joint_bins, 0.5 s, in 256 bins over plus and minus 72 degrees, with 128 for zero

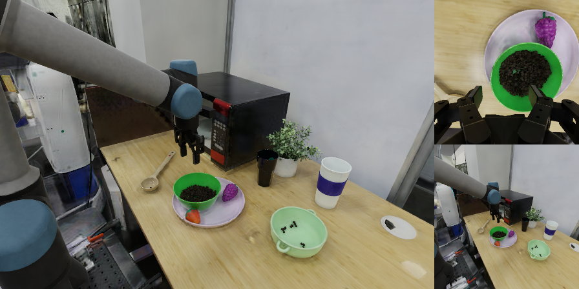R joints -183 -87 118 -120 -94 -2, 457 96 158, -3 -7 -100, -1 -100 7, 64. Camera 60 -475 589, 59 65 -49, 74 -67 1

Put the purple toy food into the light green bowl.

121 143 114 125 127 116 191
